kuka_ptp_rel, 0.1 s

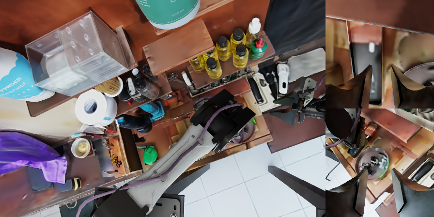R joints -7 197 83 47 -75 -46, 282 -106 176, 23 95 -24, 90 -29 -32, 41. L joints -41 208 98 27 -36 -69, 233 121 35, 47 37 -81, 53 -85 -8, 32. Camera 147 20 1070, 14 28 -95, 4 -96 -27

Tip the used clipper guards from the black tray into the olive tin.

R: GRIP(40.3)
L: PTP_REL {A1 -0.49, A2 -0.35, A3 -0.36, A4 -0.47, A5 -0.48, A6 -0.82}
L: GRIP(32.5)
